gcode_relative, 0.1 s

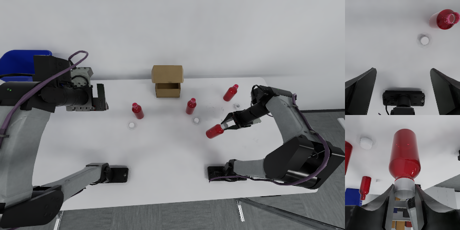R 219 -292 156, -4 32 -95, -97 -24 -4, 30. L 265 310 271, 54 2 -84, 1 -100 -1, 86. Camera -1 1 728, 44 -3 -90, -1 -100 3

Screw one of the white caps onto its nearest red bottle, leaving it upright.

T1 G91 G1 X-1.8 Y-10.1 Z-0.4 A-1.3 B-0.5 C1.5 S20.0
T2 G91 G1 X0.4 Y0.1 Z-0.3 A0.0 B0.0 C-0.1 S86.9
